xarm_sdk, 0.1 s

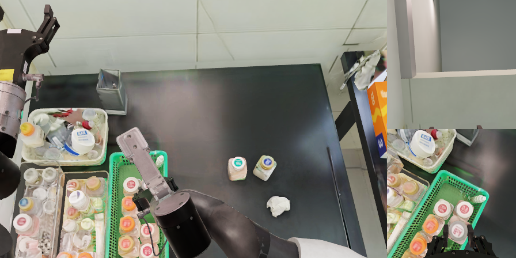R 361 112 118, 50 29 -82, 52 -86 1, 31. L 539 287 431, 100 0 2, 0 -100 0, 71. Camera 111 23 897, 44 0 -90, 0 -100 0
right.set_servo_cartesian([360.6, 111.9, 118.0, 179.5, -35.3, 31.4])
right.set_gripper_position(372)
left.set_servo_cartesian([539.2, 286.8, 431.4, -3.4, -88.6, -176.7])
left.set_gripper_position(850)

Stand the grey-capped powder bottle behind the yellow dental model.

right.set_servo_cartesian([367.0, 103.3, 166.2, 179.9, -38.3, 31.1])
right.set_gripper_position(0)
left.set_servo_cartesian([539.1, 286.9, 431.5, -0.9, -88.5, -179.2])
